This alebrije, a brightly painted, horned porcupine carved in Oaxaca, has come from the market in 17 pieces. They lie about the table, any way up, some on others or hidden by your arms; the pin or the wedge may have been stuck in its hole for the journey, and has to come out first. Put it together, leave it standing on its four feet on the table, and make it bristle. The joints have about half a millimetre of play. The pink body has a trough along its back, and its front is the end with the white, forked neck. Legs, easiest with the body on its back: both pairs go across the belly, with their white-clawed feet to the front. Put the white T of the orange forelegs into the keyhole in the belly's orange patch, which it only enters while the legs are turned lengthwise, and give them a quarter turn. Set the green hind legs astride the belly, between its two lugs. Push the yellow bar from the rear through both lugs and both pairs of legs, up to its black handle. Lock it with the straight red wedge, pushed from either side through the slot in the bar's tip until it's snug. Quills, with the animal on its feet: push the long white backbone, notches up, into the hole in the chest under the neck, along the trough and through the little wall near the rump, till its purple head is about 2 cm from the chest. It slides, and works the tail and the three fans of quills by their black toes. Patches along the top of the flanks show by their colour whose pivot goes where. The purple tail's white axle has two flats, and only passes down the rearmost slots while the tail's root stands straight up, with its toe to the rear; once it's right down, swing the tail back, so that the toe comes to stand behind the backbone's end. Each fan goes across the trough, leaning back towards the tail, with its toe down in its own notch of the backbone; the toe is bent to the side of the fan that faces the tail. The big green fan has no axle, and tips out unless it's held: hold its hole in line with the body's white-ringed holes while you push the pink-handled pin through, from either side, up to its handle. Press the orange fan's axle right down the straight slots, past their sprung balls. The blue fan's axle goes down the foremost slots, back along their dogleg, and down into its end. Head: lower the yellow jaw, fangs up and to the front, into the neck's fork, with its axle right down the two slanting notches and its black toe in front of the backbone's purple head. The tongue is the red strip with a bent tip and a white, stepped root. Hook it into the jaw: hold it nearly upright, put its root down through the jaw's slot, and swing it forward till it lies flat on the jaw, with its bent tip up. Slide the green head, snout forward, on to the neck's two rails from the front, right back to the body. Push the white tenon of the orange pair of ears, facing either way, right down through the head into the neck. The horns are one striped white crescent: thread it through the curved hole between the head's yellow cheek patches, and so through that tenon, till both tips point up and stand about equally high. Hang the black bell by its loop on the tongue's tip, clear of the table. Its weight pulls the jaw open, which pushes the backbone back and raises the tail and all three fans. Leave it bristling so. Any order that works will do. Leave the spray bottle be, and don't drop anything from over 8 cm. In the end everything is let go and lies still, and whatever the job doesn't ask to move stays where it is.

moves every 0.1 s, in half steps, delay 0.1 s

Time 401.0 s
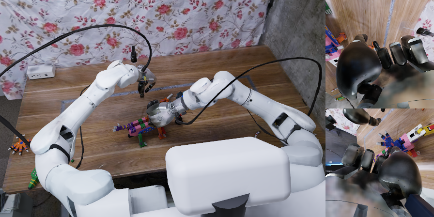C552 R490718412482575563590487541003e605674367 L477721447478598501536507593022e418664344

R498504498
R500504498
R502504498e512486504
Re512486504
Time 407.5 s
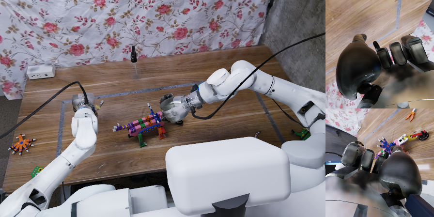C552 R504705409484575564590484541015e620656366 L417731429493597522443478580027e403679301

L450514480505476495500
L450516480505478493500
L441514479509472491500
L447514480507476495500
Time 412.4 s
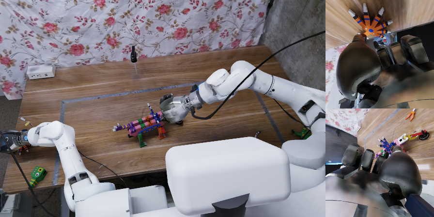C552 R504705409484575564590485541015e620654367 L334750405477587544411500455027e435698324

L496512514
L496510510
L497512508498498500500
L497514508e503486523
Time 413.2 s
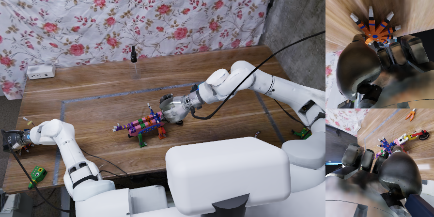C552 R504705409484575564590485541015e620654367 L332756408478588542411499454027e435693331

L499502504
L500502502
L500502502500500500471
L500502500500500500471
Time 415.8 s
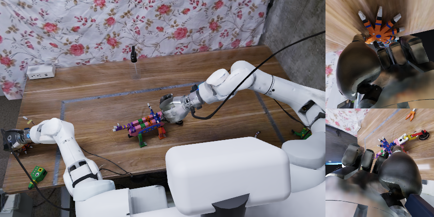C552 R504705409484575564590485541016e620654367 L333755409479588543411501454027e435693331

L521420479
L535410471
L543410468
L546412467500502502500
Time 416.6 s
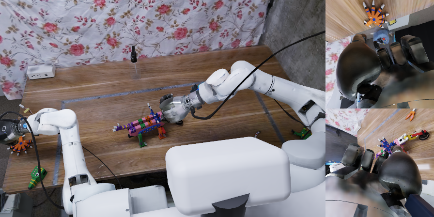C552 R504705409484575564590485541016e620654367 L344727402478588543411500454027e434699320

L502502498
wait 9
L496510501
L490522502500502500500
L479548505500506498500
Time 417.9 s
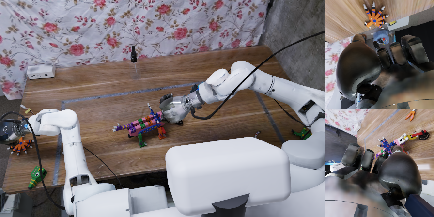C552 R504705409484575564590485541016e620654367 L344728402478588543411500455027e435700320

L471564506500508500500e535510508
L480550501e535508511
L489558504499504494500
L477560515500508498500
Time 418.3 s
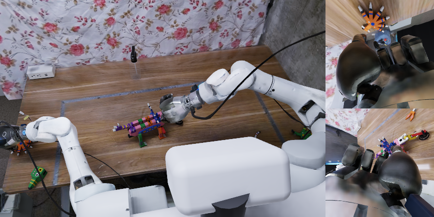C552 R504705409484575564590485541016e620654367 L339738403480588543409499459027e439702321

L475548506
L481546505
L484540514500504500500
L486538514
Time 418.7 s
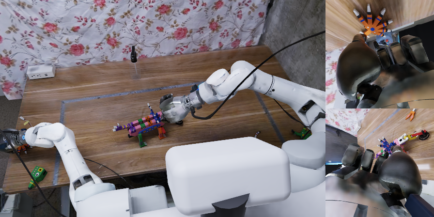C552 R504705409484575564590485541016e620654367 L335748404481588544408499462027e439701322

L489524508
L491518509
L492516511
L492516511
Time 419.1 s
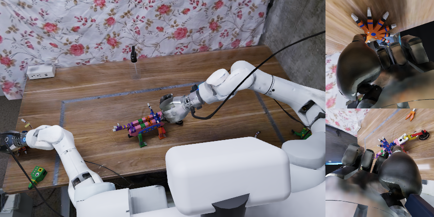C552 R504705409484575564590485541016e620654367 L333753406482588544407499463027e438699324

L495512509
L497506508
L497508508
L497512508
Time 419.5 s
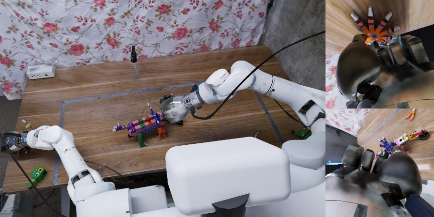C552 R504705409484575564590485541016e620654367 L333756407482588544407499463027e438698326

L497508508
L497506506
L497502506
L497500506502502498471
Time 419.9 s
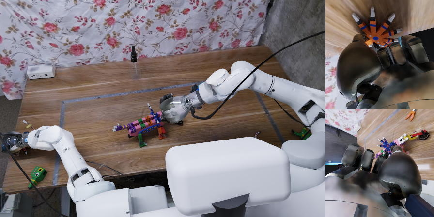C552 R504705409484575564590485541016e620654367 L332758408482588544407499463027e438697327

L497498504502502498471
L496496501500500500491
L496498499500500500491
L496498499500500500491
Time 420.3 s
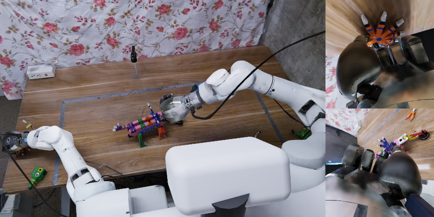C552 R504705409484575564590485541016e620654367 L332758408483588544407500464012e437697327

L496498499
L496498499
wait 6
L500498500500500500521
L500498500500500500521
L500500500500500500514
hold
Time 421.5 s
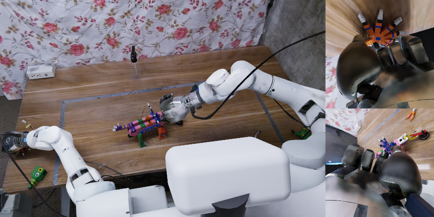C552 R504705409484575564590485541016e620654367 L332758408483588544407500464026e437697327

hold
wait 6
L500494500
L500488500
L501474496
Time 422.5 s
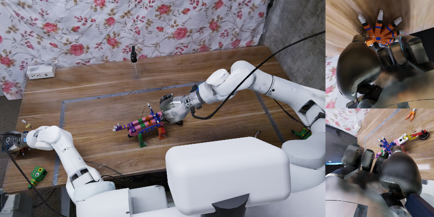C552 R504705409484575564590485541016e620654367 L332757408483588544407500464027e437697327

L503464492
L507456479
L513454470
L513468468
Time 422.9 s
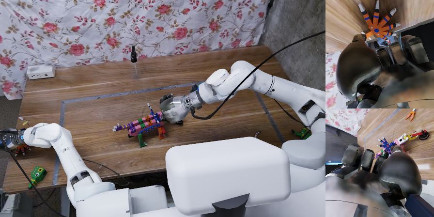C552 R504705409484575564590485541016e620654367 L333750406483588544407501464027e438699324

L513482472502500500500
L509494483
L504500490
L503504496
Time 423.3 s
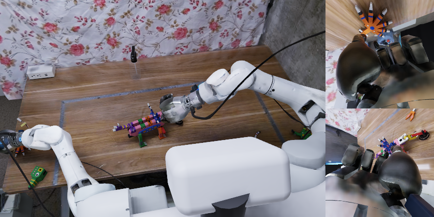C552 R504705409484575564590485541016e620654367 L335746402483587545407500464027e438702319

L502502498
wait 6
L498508502500504500500
L495514505498510500500
L490528511498514502500
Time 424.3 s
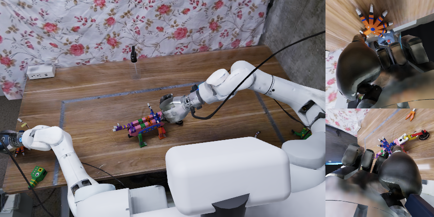C552 R504705409484575564590485541016e620654367 L335747403484588546406501466027e438702318

L484534510500514502500
L489530506498512500500
L490522502498506500500
L491518507
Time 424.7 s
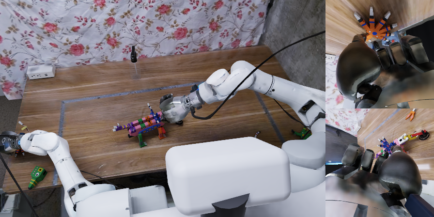C552 R504705409484575564590485541016e620654367 L334752405488588546403500474027e436702316

L493516507
L494510511
L496506510502502500500
L497508508
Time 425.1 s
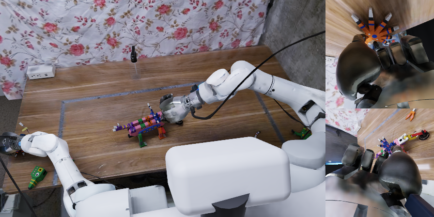C552 R504705409484575564590485541016e620654367 L333755406488588546403500475027e436702318

L497510506
L497510506
L497504508
L497502508
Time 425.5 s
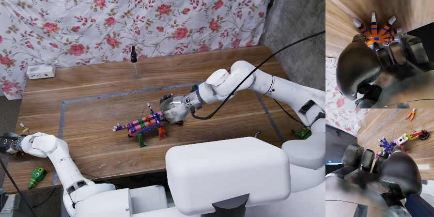C552 R504705409484575564590485541016e620654367 L333758407488588546403500476027e435701318

L497498506500500500471
L499496504500500500471
L500496502502500500491
L498498502502500500491
